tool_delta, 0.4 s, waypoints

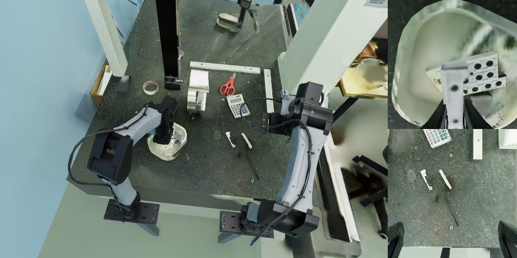R 302 627 397, 2 89 46, 100 2 -9, 98. L -104 848 463, 3 99 10, 19 -10 98, 18. Camera 932, 2 85 52, 100 -2 0

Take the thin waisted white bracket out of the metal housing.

R500500500 L531482479490504520485
